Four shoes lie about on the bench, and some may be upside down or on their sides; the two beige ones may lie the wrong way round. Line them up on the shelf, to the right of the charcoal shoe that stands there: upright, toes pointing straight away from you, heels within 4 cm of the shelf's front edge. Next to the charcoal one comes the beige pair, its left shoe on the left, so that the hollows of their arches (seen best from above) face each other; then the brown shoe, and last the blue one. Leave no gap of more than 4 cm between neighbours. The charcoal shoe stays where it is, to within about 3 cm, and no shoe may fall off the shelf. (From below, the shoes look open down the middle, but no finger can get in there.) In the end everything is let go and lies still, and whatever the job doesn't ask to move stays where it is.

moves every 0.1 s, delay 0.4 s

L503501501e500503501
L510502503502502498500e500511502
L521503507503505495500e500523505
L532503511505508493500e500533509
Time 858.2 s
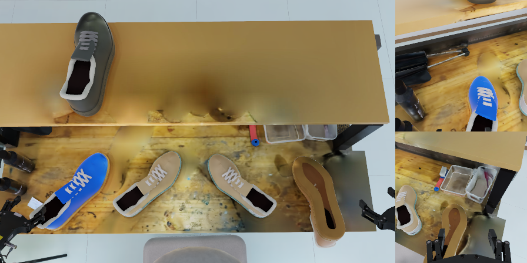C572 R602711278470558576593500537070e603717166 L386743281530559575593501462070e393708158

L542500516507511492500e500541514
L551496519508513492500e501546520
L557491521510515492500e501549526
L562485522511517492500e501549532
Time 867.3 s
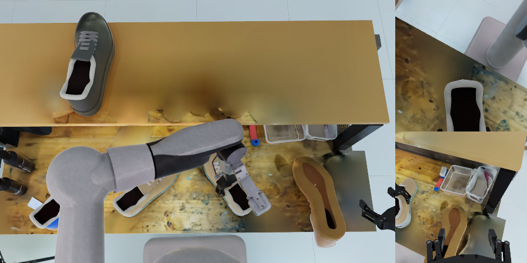C572 R602711278470558576593500537070e603717166 L523765294513597477412501452067e443678284

L490498506507507503490
L491498506508506503490
L490498507511508503490e502481492
L487498508513509504490e502478490
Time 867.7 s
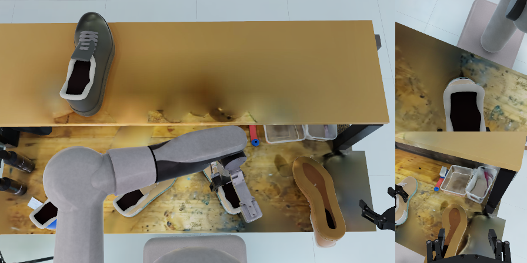C572 R602711278470558576593500537070e603717166 L518765296505599488407500464067e444672282

L487498508514509504490
L489498507515508504490
L489498507515508504490
L489498506515507503490
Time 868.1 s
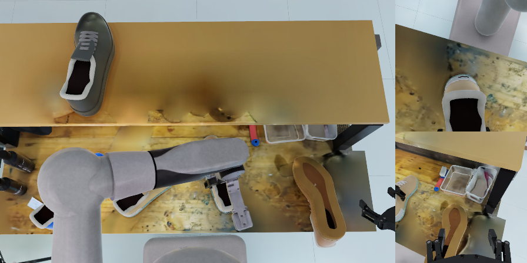C572 R602711278470558576593500537070e603717166 L515765298502600498404501472066e444667280

L490498505515506503490e498493496
L491499505516506503490e499496498
L493499503515505502490
L493499503515505502490
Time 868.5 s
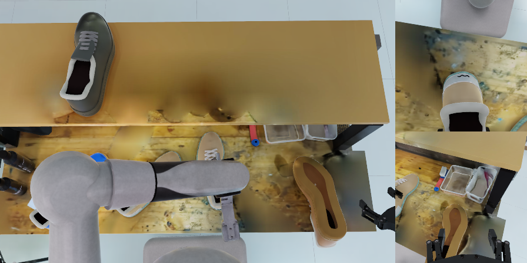C572 R602711278470558576593500537070e603717166 L510765300498598521401501485065e445661277

L492500504516505502490
L495494502510503502490e499501501
L496488501503501502490e491502503
L501484501
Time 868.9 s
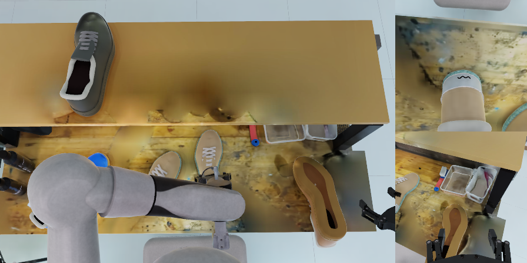C572 R602711278470558576593500537070e603717166 L508765302498591542400502493065e445658275

L503482503
L502481503
L501481503
L501484503
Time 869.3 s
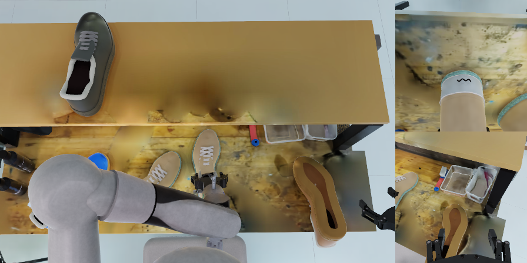C572 R602711278470558576593500537070e603717166 L506762302497587549400499496065e445657274

L501491503
L501495502
L501496502
L501496502
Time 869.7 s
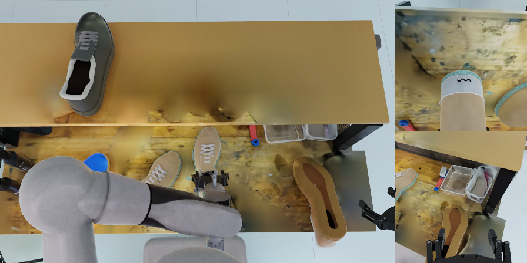C572 R602711278470558576593500537070e603717166 L506757302498587549400500496065e443655273

L501496502
L501497502
L501498502
L501498502
L501499501
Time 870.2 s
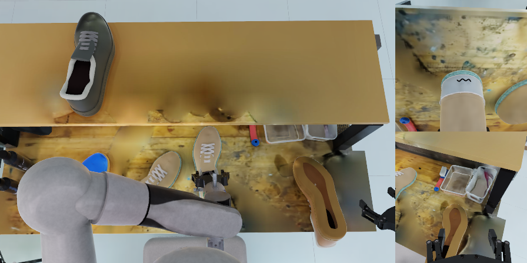C572 R602711278470558576593500537070e603717166 L506756302498587550400500496065e443654273

hold
hold
hold
L501499500e499500500
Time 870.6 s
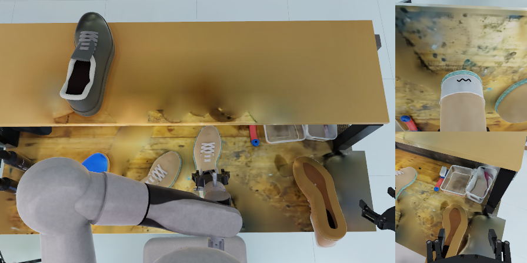C572 R602711278470558576593500537070e603717166 L506755303498587550400500496065e442654273

L504496501499501500490e500499499
L510493501497502500490e500498498
L514488501496504499490e501497497
L519484501496505499490e502496497
L522480501495506499490e503495496
L525475500494508499490e503494495
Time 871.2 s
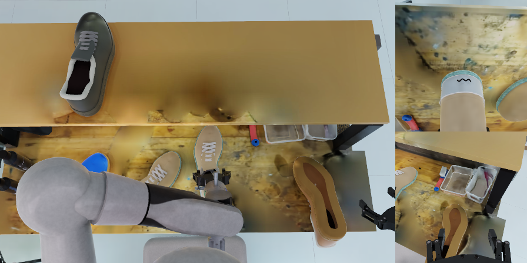C572 R602711278470558576593500537070e603717166 L507754303498587549400500497065e442654272

L528470498493509498490e503494495
L530466496493510497490e504494494
L531462495493512497490e504493494
L530458493493514497490e505493493
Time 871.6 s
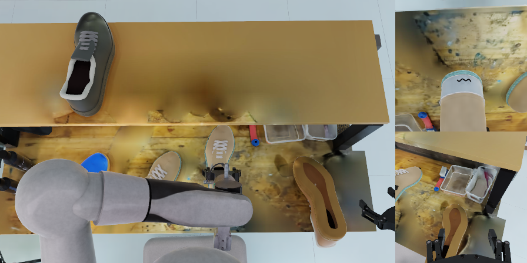C572 R602711278470558576593500537070e603717166 L515748303503591542400501505065e443652271

L530454491494515496490e504493493
L529451489494516495490e504493493
L527449488495517494490e504493493
L524448488496517494490e504493493
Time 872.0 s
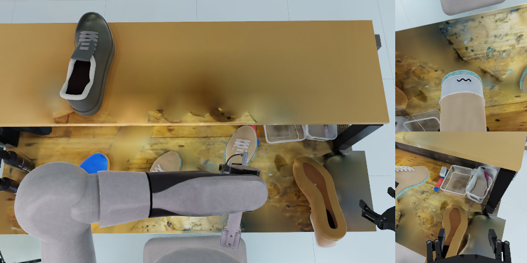C572 R602711278470558576593500537070e603717166 L526734300511595531402505521065e444650269

L520449486497517494490e504493493
L518450486498517493490e504494493
L515453487499517493490e503494494
L512457487500516494490e504495494
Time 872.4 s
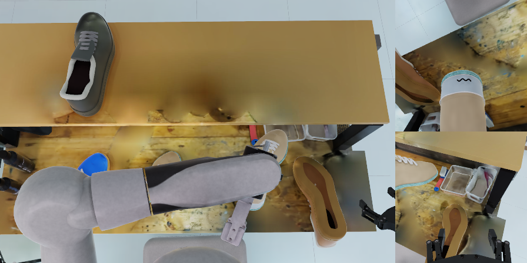C572 R602711278470558576593500537070e603717166 L537714296523595518411514543065e446647266

L509461488500514495490e504496495
L507466489500512495490e503497496
L505473491501510496490e502497496
L504481493501508497490e502498497
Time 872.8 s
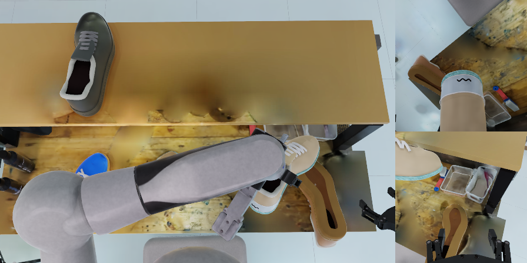C572 R602711278470558576593500537070e603717166 L543695290535593508425522563065e447645264

L503489495500505498490e501499498
L502495496e501499499
L501498497
L501500498
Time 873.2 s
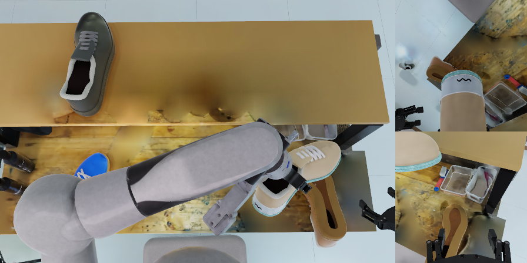C572 R602711278470558576593500537070e603717166 L545683287541591504438525574065e447644262

L501500498
L501500498
L501500498
hold
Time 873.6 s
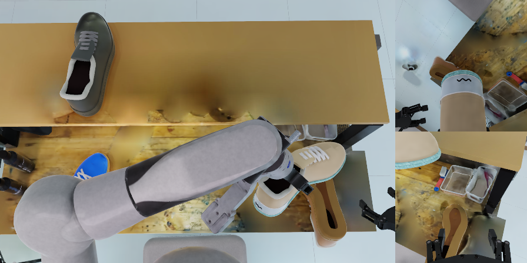C572 R602711278470558576593500537070e603717166 L546681286542591502440526576065e448643262

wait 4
L492500513501496500490e494500501
L468500546506485501490e479499502
L432501588511471502490e459499503
L395503613513461503490e444502502
L427503571507475502490e463502501
L412507566507473503490e460505498
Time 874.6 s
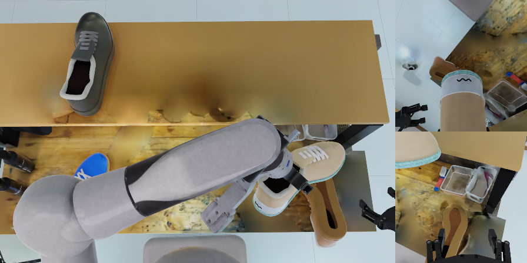C572 R602711278470558576593500537070e603717166 L544681289542591505437525574065e445643262

L380513575509465505490e449509495
L400509558507473504490e459508495
L414514537504478502490e465509494
L411517533505477503490e465510492
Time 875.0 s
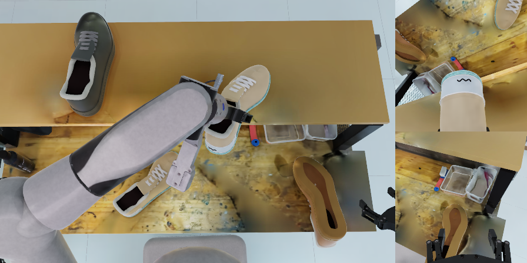C572 R602711278470558576593500537070e603717166 L511683326529589535410513542065e427644262

L413514529504479504490e469510492
L466508508501492501490e487504496
L494502501
hold
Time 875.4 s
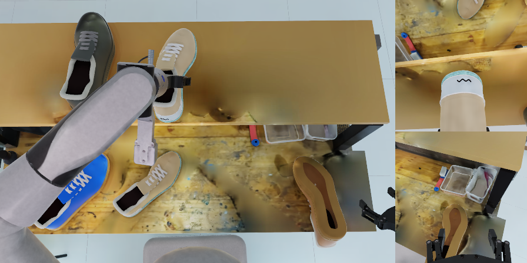C572 R602711278470558576593500537070e603717166 L467687350506585552400505503065e414647261

L498498500
L498498500
L498499501
L498500501
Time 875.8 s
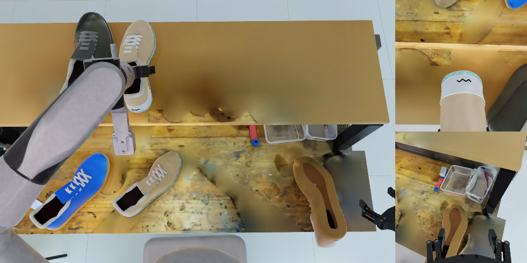C572 R602711278470558576593500537070e603717166 L460690352502585553400504497065e408649260

hold
hold
hold
hold
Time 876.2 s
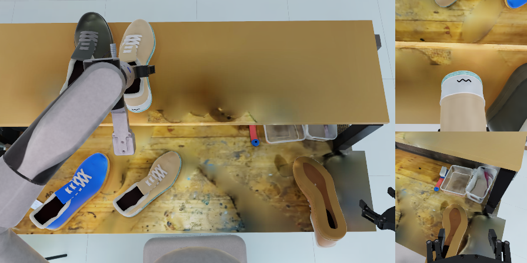C572 R602711278470558576593500537070e603717166 L460689352502585553400504497065e408649259

L499506500
L499512501
L500516501
L500516501e505492494
L500516501e506489492
L498508500
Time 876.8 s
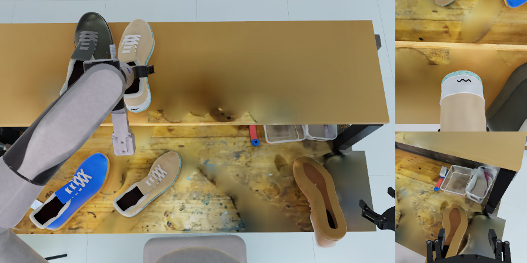C572 R602711278470558576593500537070e603717166 L459691352501584553400504496065e408649259

L500505501
L501503502
L502502501499501500514e506495498
L501502500499501500506e506495498
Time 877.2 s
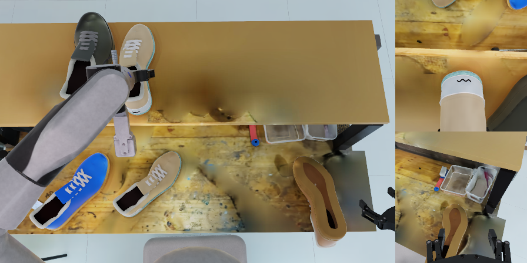C572 R602711278470558576593500537070e603717166 L459697353502585553400504496065e408647258

L501499500500500501505
L502502499
L502503499
L502502499
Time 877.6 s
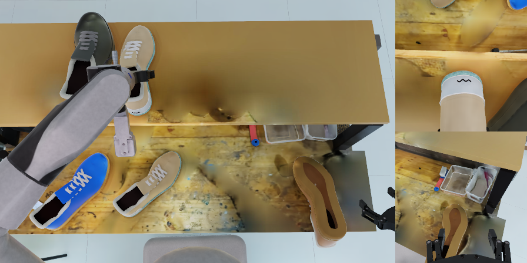C572 R602711278470558576593500537070e603717166 L458698353502585553400504497066e409647258

L501502499
L500495500
L500489500
L500484500
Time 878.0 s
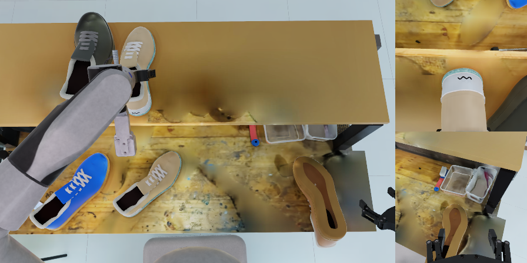C572 R602711278470558576593500537070e603717166 L459697353501585553400504496069e410646257

L500483500
L500484500
L501484500
L501483500
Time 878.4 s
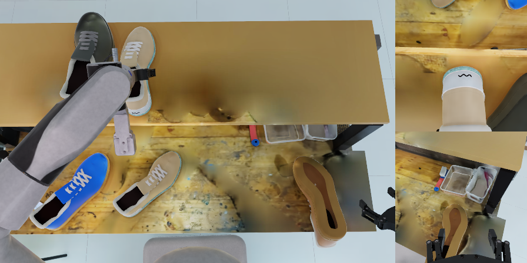C572 R602711278470558576593500537070e603717166 L459695353501585552400504496069e411645257

L501483500
L500483500e509492495
L501484500e509492495
L499489501
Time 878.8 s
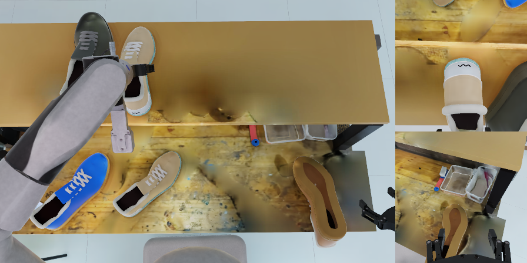C572 R602711278470558576593500537070e603717166 L459689353501585552400504497069e413643256

L499496501
hold
hold
hold
